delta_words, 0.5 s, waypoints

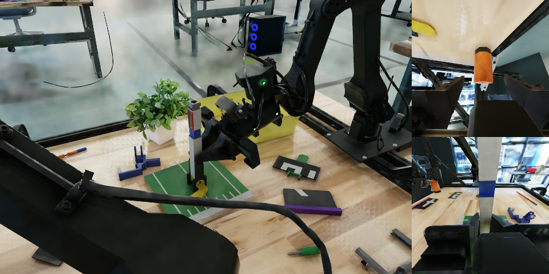R -19 356 475, -82 28 -50, -52 0 85, 18. L -132 365 20, -51 64 -57, 75 1 -66, 73. Camera 452, 0 55 83, 100 0 0

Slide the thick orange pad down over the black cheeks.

R right 0 close 18 L left 11 down 14 near 11 ccw 2 open 1
